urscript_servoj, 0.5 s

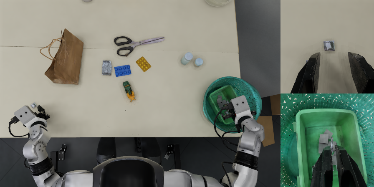R joints 14 -81 -23 11 39 32 45, 248 -408 101, 62 2 -78, 34 -91 24, 3. L joints 7 37 36 -19 -66 57 34, 227 385 38, 61 45 -65, 61 -80 1, 36. Camera 163 4 855, 17 -6 -98, 0 -100 6
servoj([0.2404, -1.4091, -0.4001, 0.1941, 0.6755, 0.5613, 0.7831]) # right
rq_move(245) # right
servoj([0.1220, 0.6518, 0.6299, -0.3243, -1.1576, 0.9996, 0.6020]) # left
rq_move(142) # left

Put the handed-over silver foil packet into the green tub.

servoj([0.2539, -1.4066, -0.4087, 0.1959, 0.6666, 0.5617, 0.7823]) # right
rq_move(255) # right
servoj([0.1246, 0.6637, 0.6389, -0.3148, -1.1607, 1.0063, 0.5999]) # left
